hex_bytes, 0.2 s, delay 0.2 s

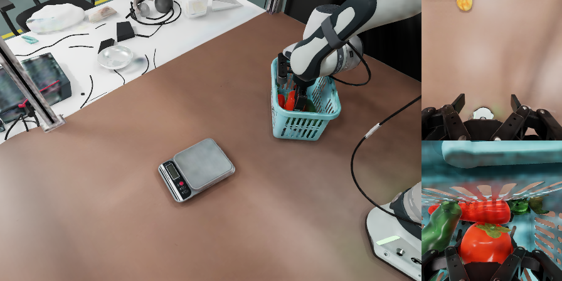R 304 700 681, 0 100 0, 16 0 99, 81. L -639 260 -98, 8 99 -6, 62 0 79, 88. Camera 739, 0 80 60, 100 0 0

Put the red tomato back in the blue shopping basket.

800800800800800800000800800800800800800000
